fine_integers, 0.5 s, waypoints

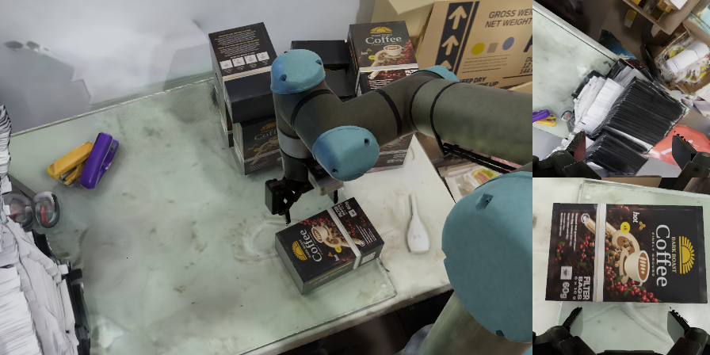R 375 -259 48, -19 8 -98, 44 90 -1, 88. L 374 271 428, 51 0 -86, -1 100 -1, 88. Camera 137 195 1007, 30 -41 -86, -81 -59 0
37525,-25877,4795,-6670,-28612,-589,8760,37387,27141,42794,-168,26036,-82,8760

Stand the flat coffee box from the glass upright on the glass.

36038,-25413,2551,-7794,-28319,-831,8760,37387,27141,42794,-167,26036,-83,8760
